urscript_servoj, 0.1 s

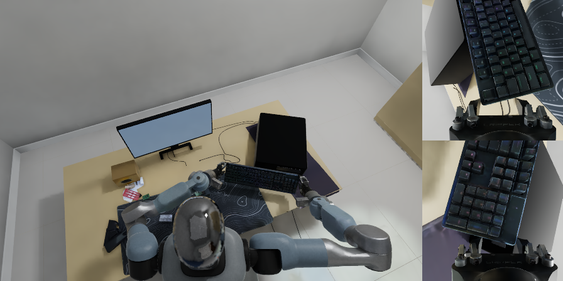R joints -41 -6 -37 98 -4 -5 13, 447 -548 163, 78 -2 -62, 62 11 77, 59. L joints 18 -68 36 -94 43 22 39, 548 -121 162, 58 -51 -63, -52 36 -78, 60. Camera -114 -42 1486, 55 1 -84, -3 -100 -2
servoj([-0.7234, -0.1056, -0.6374, 1.7131, -0.0619, -0.0874, 0.2269]) # right
rq_move(110) # right
servoj([0.3139, -1.1806, 0.6278, -1.6433, 0.7550, 0.3861, 0.6867]) # left
rq_move(107) # left

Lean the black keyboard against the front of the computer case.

servoj([-0.7570, -0.0146, -0.6701, 1.5149, -0.1059, -0.0069, 0.4379]) # right
rq_move(113) # right
servoj([0.3642, -1.3202, 0.6713, -1.5288, 0.8779, 0.4016, 0.5324]) # left
rq_move(111) # left
